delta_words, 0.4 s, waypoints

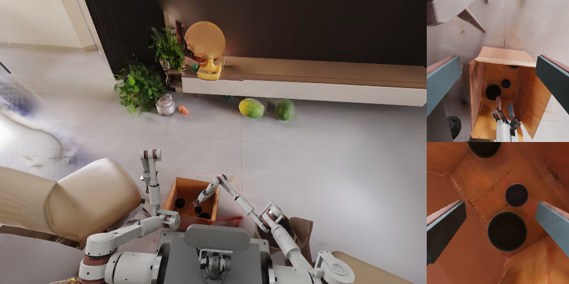R -67 1311 598, -34 94 -1, 73 27 63, 77. L -327 1066 586, -3 100 0, 5 0 100, 78. Camera 1478, 2 74 67, 100 -3 0

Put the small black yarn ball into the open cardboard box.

R right 74 up 123 away 21 tipaway 2 ccw 8 tipleft 3 open 1 L right 2 near 1
